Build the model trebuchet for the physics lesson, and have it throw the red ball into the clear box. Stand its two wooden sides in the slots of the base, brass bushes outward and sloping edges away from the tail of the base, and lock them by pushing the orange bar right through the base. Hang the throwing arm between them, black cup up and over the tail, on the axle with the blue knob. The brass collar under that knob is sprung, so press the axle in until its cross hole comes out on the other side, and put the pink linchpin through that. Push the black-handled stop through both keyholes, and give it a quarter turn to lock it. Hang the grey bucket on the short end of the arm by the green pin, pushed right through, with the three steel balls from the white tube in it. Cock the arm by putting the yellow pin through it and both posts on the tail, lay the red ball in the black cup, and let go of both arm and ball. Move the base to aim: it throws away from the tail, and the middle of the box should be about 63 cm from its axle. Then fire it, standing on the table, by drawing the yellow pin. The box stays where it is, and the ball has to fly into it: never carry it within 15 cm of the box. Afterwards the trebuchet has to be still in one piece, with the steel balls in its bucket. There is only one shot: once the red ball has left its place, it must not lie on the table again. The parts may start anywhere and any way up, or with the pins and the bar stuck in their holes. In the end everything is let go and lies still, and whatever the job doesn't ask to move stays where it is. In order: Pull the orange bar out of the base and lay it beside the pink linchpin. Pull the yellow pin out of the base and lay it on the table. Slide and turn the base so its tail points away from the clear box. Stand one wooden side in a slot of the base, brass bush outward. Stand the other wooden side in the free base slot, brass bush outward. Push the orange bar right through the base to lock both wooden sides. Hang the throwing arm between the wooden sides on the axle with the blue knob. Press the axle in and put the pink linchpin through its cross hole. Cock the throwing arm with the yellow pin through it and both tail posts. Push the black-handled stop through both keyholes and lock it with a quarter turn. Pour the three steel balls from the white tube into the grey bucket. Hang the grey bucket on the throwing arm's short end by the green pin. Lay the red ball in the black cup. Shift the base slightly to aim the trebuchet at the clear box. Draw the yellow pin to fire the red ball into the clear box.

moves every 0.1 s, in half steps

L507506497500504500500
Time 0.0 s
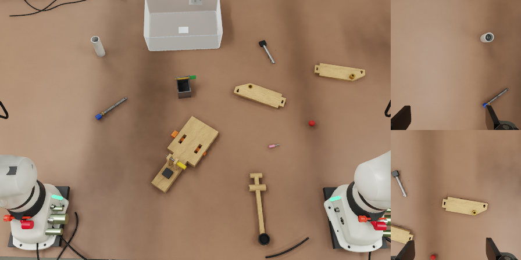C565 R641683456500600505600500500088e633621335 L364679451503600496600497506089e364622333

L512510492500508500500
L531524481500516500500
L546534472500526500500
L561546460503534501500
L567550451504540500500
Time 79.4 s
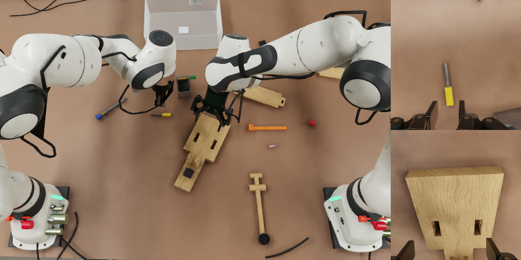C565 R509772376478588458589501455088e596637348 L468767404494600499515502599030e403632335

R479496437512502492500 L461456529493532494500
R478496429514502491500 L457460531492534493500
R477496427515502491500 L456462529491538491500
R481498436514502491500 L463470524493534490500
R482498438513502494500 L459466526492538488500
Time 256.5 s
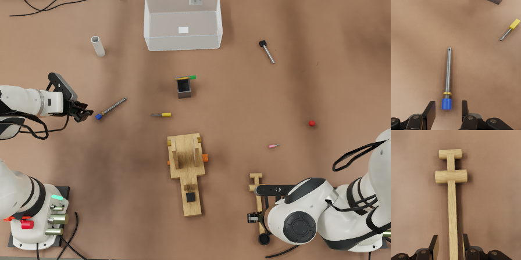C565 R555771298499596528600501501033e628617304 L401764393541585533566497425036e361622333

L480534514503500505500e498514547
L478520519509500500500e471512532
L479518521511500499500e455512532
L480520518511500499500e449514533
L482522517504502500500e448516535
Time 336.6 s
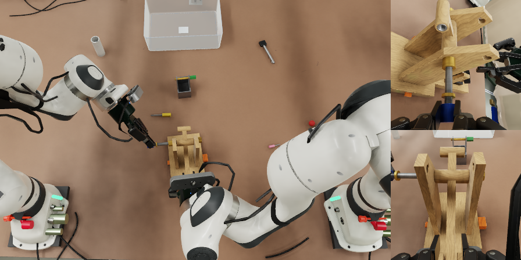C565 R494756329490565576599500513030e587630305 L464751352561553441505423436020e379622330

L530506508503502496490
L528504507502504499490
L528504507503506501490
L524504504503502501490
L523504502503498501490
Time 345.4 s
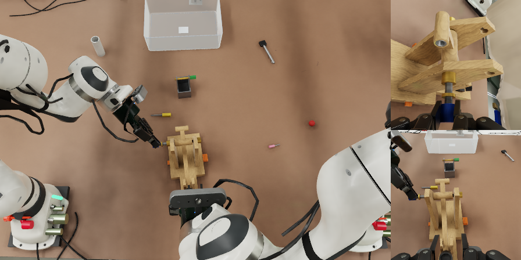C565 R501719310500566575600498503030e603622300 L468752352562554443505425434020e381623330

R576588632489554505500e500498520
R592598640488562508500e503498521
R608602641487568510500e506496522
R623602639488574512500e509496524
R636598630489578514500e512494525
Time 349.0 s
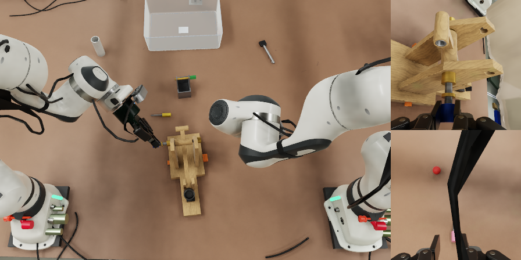C565 R565761364558580517526501403030e604621312 L468751352562554443505425435020e381623330

R504552503
R501548502
R501544502
R501540502
R501536502e453524467
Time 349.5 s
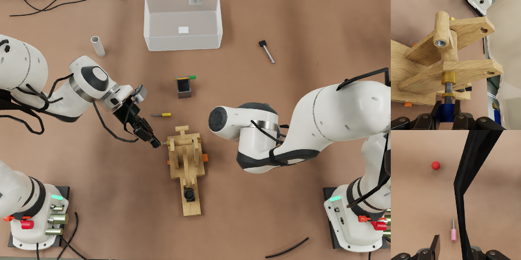C565 R565767364558579518526502404030e598624308 L468751352562554443505425435020e381623330

R501530502e460522470
R501528502
R499528503
R499528503
R499522503
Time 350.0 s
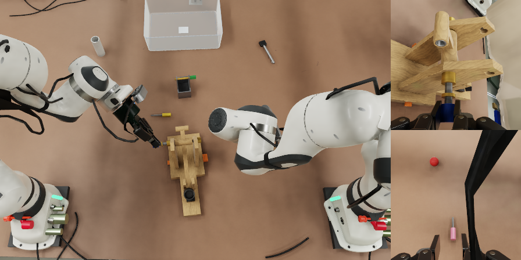C565 R566770364559579517526502403030e594626305 L468751352562554443505425435020e381623330

R498518501
R497514499
R496512497
R496512497
R496512497
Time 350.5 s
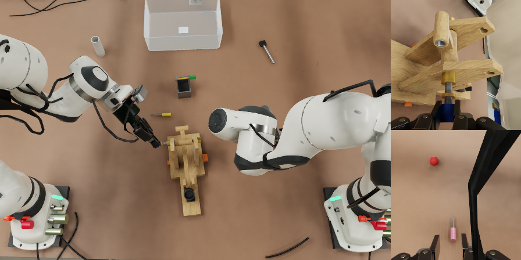C565 R566771364559579517526501403030e593627305 L468751352562554443505425435020e381623330

R497510499
R496506502
R497504504
R497500504
hold
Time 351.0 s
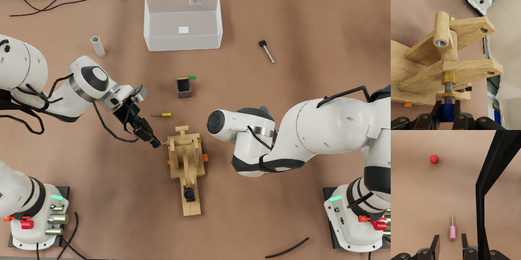C565 R565772364559579517527500404030e591628303 L468751352562554443505425435020e381623330

hold
hold
hold
hold
hold
R500498496
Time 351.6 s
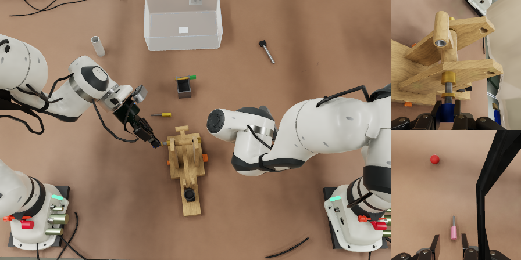C565 R566773364560579517527500404030e590628303 L468751352562554443505425435020e381623330

R500498496
R505510497499500503495
R511522499499500503495
R519542502
R526556503
R530560508
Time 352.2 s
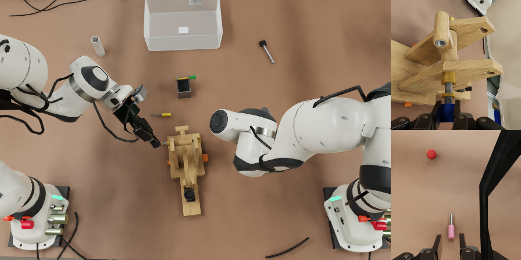C565 R566776364558580515526500403025e589629304 L468751352562554443505425435020e381623330

R527554510
R523546511e456534477
R519540511e461530478
R518534509
R515530508
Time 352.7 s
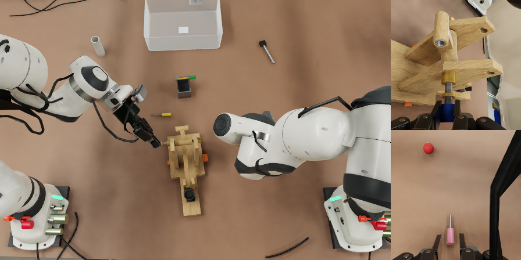C565 R570784364558580515526499403025e583633302 L468751352562554443505425435020e381623330

R515528508
R514524507
R515522508
R515522508
R512518507
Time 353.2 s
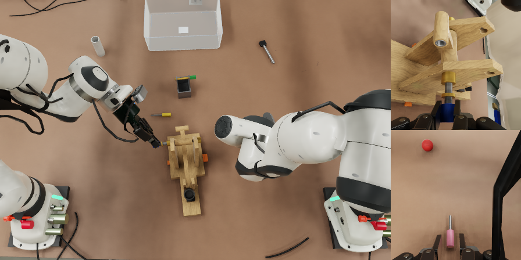C565 R571787365559580515526500403025e581635301 L468751352562554443505425435020e381623330

R511514506
R509510505
R508510503
R508508503
R508508503
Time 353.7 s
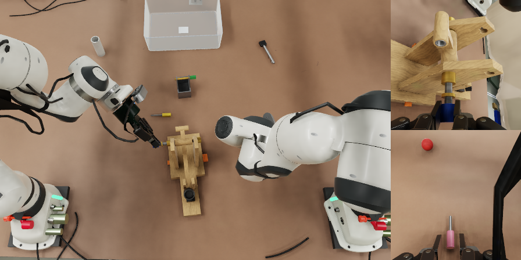C565 R571787365559580516526500403025e580636301 L468751352562554443505425435020e381623330

R508508503
R506504504
hold
hold
hold
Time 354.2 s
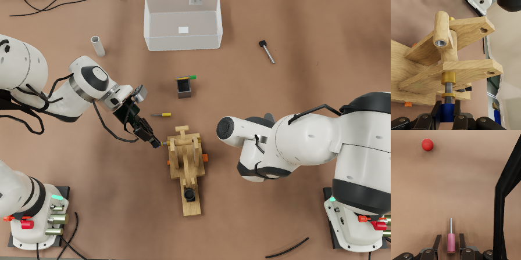C565 R573788366559579516527500404025e579636301 L468751352562554443505425435020e381623330

hold
hold
R497498499500500500474
R497498499500500500474
R497498499500500500477
R497498499500500500487
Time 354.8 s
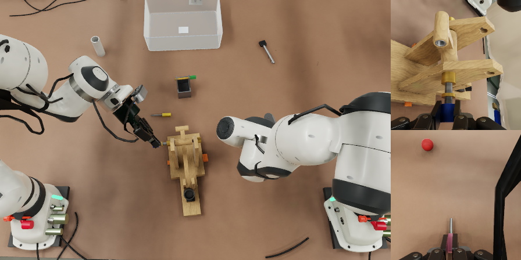C565 R572788366559579516526500404009e579636301 L468751352562554443505425435020e381623330

R497498499500500500491
R497498499500500500491
R498498501500500500491
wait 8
R502494499
R502486499
R499474498498502501491
R496462495496504500491
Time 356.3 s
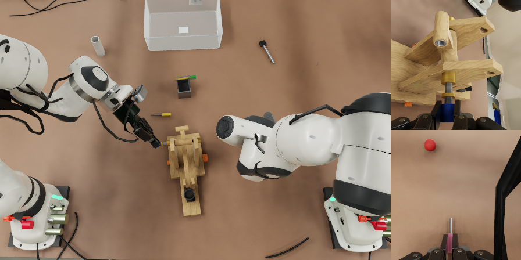C565 R572787367558580517526501404009e580636301 L468751352562554443505425435020e381623330

R488450493488508503491
R481440491482512509491
R468440493474518515491
R461444492466524518491
R454448491462530522491
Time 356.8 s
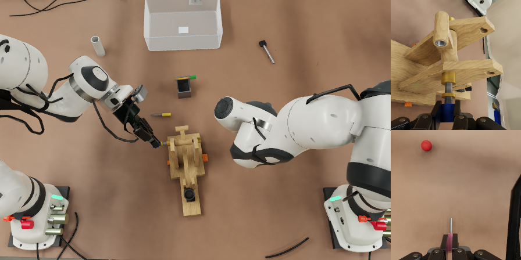C565 R566779366553584503518492402009e586631306 L468751352562554443505425435020e381623330

R449452495461530525491
R447454496460530528491
R445456495462530527491
R444458493463530529491
R444458493464528528491
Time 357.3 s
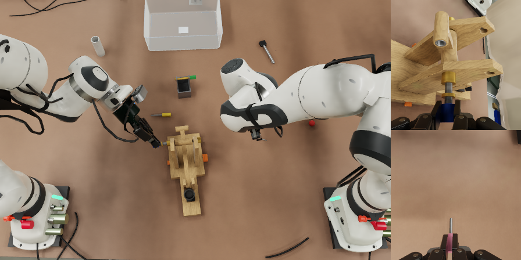C565 R556772367535590474503471404009e591628315 L468751352562554443505425435020e381623330

R444458493465528530491
R445456495468528531491
R445456495469528532491
R445456495469530532491
R445456497471530533491
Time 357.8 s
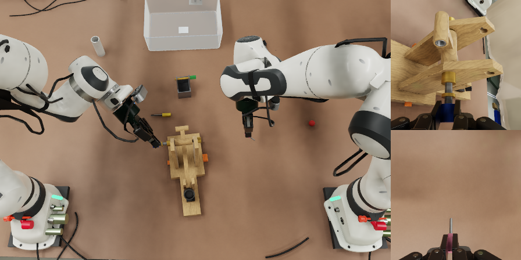C565 R545765367508588453494453412009e593627322 L468751352562554443505425435020e381623330

R445456497472528535491
R445456497474528534491
R447454496475528536491
R448454498475528536491
R450454497476528538491
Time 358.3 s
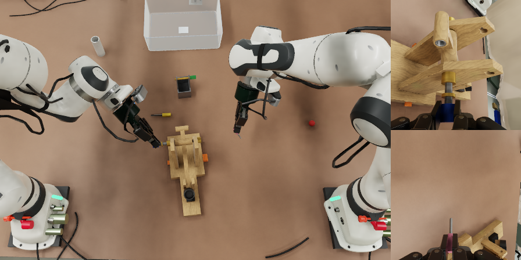C565 R534758368478579442493440421009e596627326 L468751352562554443505425435020e381623330

R450456497478528539491
R454456495480530538491
R454458491481530540491
R456458490481528540491
R457456489484528541491
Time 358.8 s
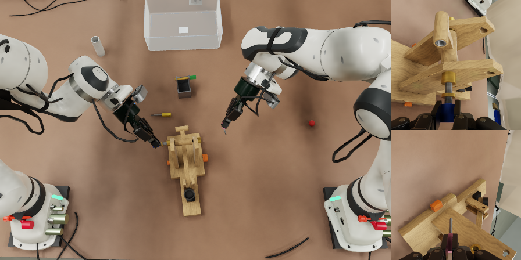C565 R522751370448563442497431428009e599626328 L468751352562554443505425435020e381623330

R458458491484528541491
R460458490486528542491
R460458490488528541491
R465466486490524536491
R471474481491520528491
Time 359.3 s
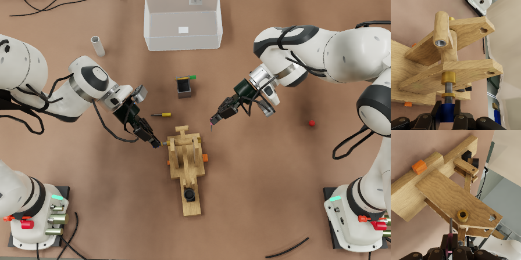C565 R512744370424544451503428431009e600626329 L468751352562554443505425435020e381623330

R479482479491514522491
R491488480493510514491
R494494483494508510491
R496496482493506508491
R495498480493506508490
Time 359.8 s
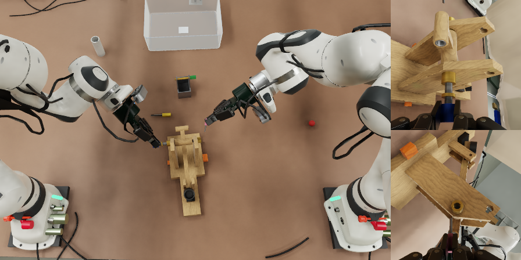C565 R508742369418536456506428431009e600626329 L468751352562554443505425435020e381623330

R498500481492504506491
R500504480493502503491
R501508479493502503491
R502510481494502501491
R506510484493500499491
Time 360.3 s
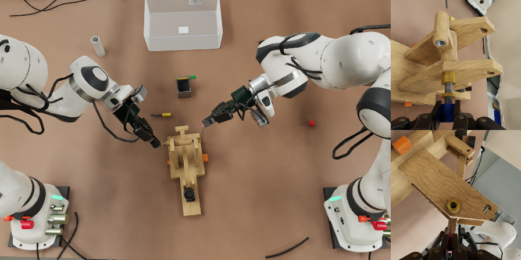C565 R507742367416533457507428431009e599626328 L468751352562554443505425435020e381623330

R507510488493500499491
R508508489493500499491
R508508489493500499491
R508508489493500499491
R507508492495500498491
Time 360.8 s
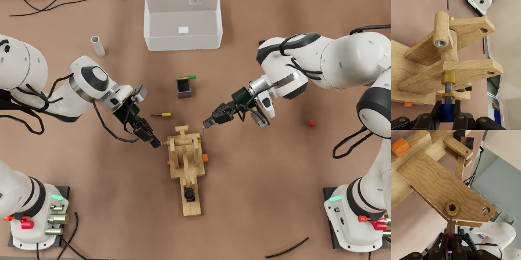C565 R507742366416532457507427432009e599626329 L468751352562554443505425435020e381623330

R505506496
R503504496
hold
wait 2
L506500499500498500490
L513500499
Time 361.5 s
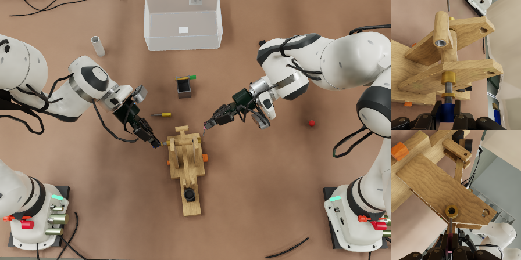C565 R508743366416532457507427433009e599626329 L468751352562554443505425434020e381623330

L514502502500500500490
L518502505498504501490
L520504504498502496490
L522506505499502494490
L524506504499498494490
L528506502499496494490
L529504502498496496490
L529502504498496501490
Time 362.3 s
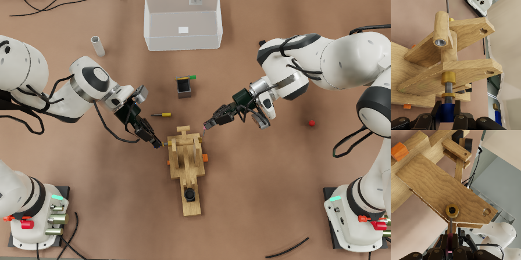C565 R508743366416532457507426433009e599626329 L469751352562554443505425434020e381623330

L529502506498500501490
L531502510498504501490
L533506509498504496490
L535508508498504492490
L537508507499500494490
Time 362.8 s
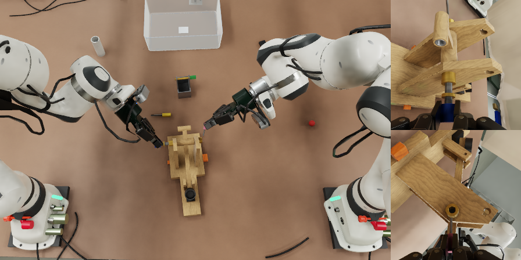C565 R508743366416532456507426433009e599626329 L470751352562554443506425434020e381623330

L539508504499496494490
L542506505498498496490
L543506506498498501490
L544506508498502501490
L544506510499506498490
L544510510500506496490
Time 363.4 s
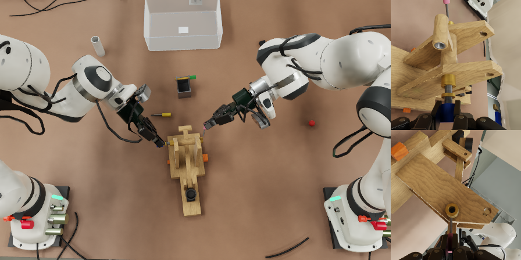C565 R508743366416532456507426433009e599626329 L471750352562555444506425434020e381623330

L542512509498504492490
L540512505498500492490
L539512504498496492490
L537510504498498496490
L535508504497498499490
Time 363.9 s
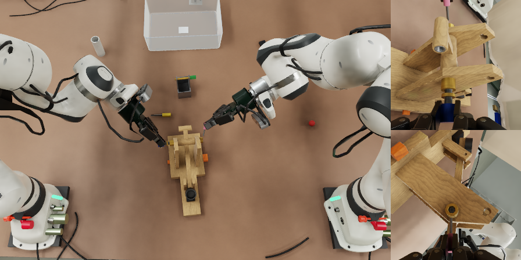C565 R508743366416532456507426433009e599626329 L472751352562554444506425434020e382623330

L533510504499500498490
L534510506500502496490
L534510506
L534510506
L534510506
L534510506
L531510505
L526510503
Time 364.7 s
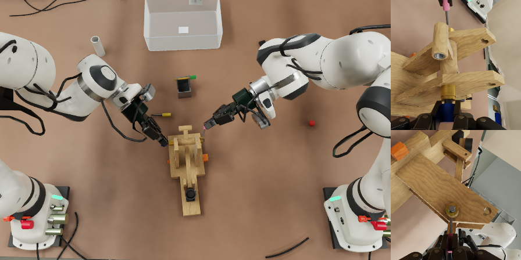C565 R508743366416532456507426433009e599626329 L475751353562554443505425434020e383624331

L514510502
L504508500
L502508499
L502508499
L502508499
L502508499
L502508499
L502508499
L502508499
L502508499
L502508499
R505502496506504504490 L502508499
R509502491514508507490 L502508499
R513502490515510508490 L502508499
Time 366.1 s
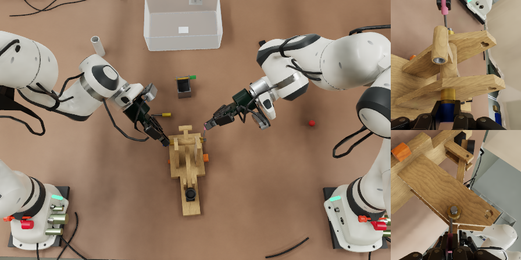C565 R508744365416533457507428431009e599626329 L476751353562554443504425434020e384624332

R508496489512510507490 L502508499
R505490491508508507490 L502508499
R499486494506508508490 L502508499
R496486495505508506490 L502508499
R494488496503506507490 L502508499
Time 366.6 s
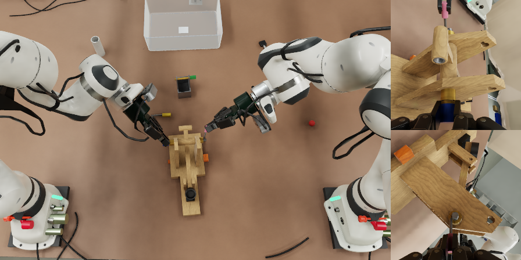C565 R508745364415534459506430429009e600626328 L476751353562554443504425434020e384624332

R494488496503506507490 L502508499
R496488497503506507490 L502508499
R497490495503506507490 L502508499
R497492495503506507490 L502508499
R498494492503506507490 L502508499
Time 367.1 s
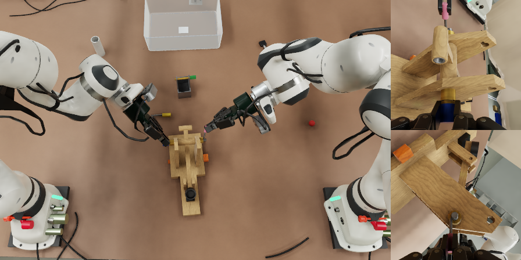C565 R508745364415534460506430429009e600626328 L476751353562554443504425434020e384624332

R498494492503506505491 L502508499
R500496491503504505490 L502508499
R500496491503504505490 L502508499
R500496491503504505490 L502508499
R500496491504504505490 L502508499
R500494491504504505490 L502508499
R500494491503504505491 L502508499
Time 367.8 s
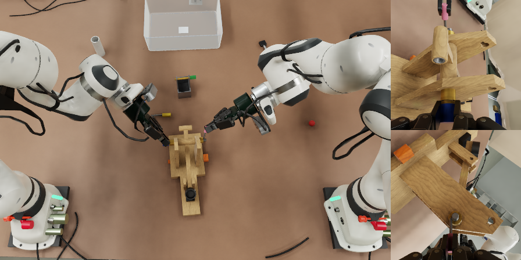C565 R508746364414533460506431428009e600626328 L476751353562554443504425434020e384624332

R498494492503504505491 L502508499
R499492494 L502508499
R499490494 L502508499
R498490496 L502508499
R498490496 L502508499
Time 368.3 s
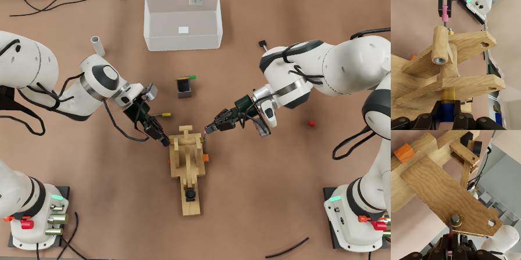C565 R508746363413533462506432427009e601625327 L476751353562553443504425434020e384624332

R496490497 L502508499
R496490497 L502506499
R496490497 L502506499
R496492497 L500506500
R496494497 L500506500
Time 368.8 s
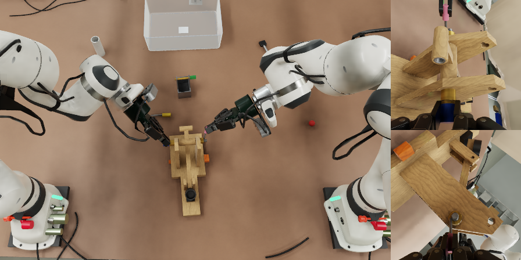C565 R508745363413533463506432427009e601625327 L477751353563553443503425434020e384624333

R496494497 L500506500
R496496497 L500506500
R496496497 L500506500
L500506500
L500506500
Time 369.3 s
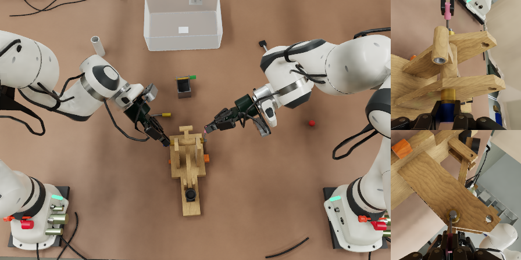C565 R508744363413532463506432427009e602625327 L477751353563553443503425434020e384624333

L500506500
R499504498 L500506500
R502498495497500499490 L500506500
R504494494495502498490 L500506500
R508496498496504497490 L500506500
R510498502 L500506500
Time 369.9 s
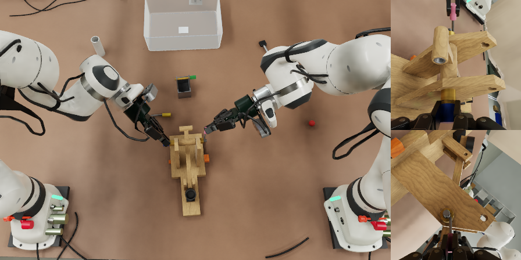C565 R508743361413530462507430429009e603624327 L477751353563553443503425434020e384624333

R509500509 L500506500
R509504515 L500506500
R509508518502504495490 L500506500
R509514518501504493490 L500506500
R510518517501504493490 L500506500
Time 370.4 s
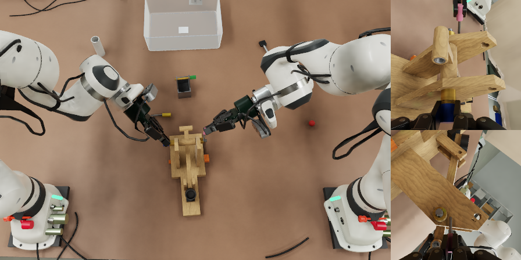C565 R507741360413529461509430429009e604624327 L477751353563553443503425434020e384624333

R509522515501504493490 L500506500
R509522515503504492490 L500506500
R512524516504504494490 L500506500
R512526516504506494490 L500506500
R515526517504506494490 L500506500
